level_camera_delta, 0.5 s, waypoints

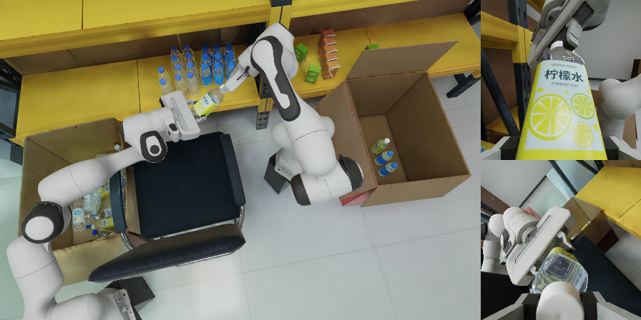R -56 854 588, -71 61 -36, 14 62 77, 31. L -156 926 539, 88 23 42, 44 -1 -90, 56. Camera 1734, 0 94 34, 100 0 0

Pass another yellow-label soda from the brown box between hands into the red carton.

R500500501499501500469 L500501500500499501518
